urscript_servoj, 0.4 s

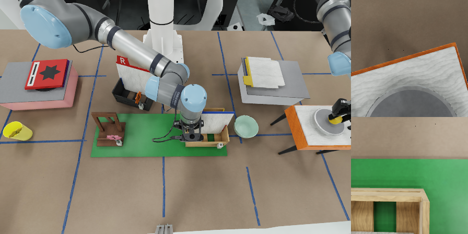R joints 37 -11 37 -76 117 65, 589 110 91, -4 4 -100, -3 -100 -4, 7. L joints -82 -110 -89 -81 -136 8, 629 659 265, 0 0 -100, -35 -94 0, 37. Camera 853 14 801, -42 6 -91, 5 100 4
servoj([0.6402, -0.1949, 0.6420, -1.3334, 2.0345, 1.1286]) # right
rq_move(234) # right
servoj([-1.4394, -1.9244, -1.5494, -1.4177, -2.3660, 0.1316]) # left
rq_move(148) # left

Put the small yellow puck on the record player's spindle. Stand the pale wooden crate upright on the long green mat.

rq_move(254) # right
servoj([-1.4328, -1.9213, -1.5429, -1.4341, -2.3641, 0.1224]) # left
rq_move(255) # left
